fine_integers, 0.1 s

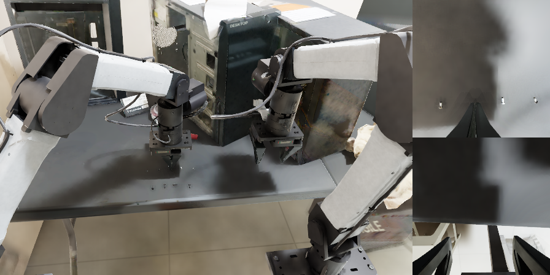R 231 -257 95, 0 0 -100, 1 -100 0, 60. L 303 -24 20, 1 -1 -100, -1 -100 1, 2. Camera -259 -1 553, 77 -15 -62, -14 -99 7
23099,-25697,9534,31415,209,-28,5974,30283,-2397,2018,31358,-87,110,151

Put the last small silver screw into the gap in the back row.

23107,-25676,9532,31413,209,-48,6035,30125,-2083,950,31532,-84,-100,0
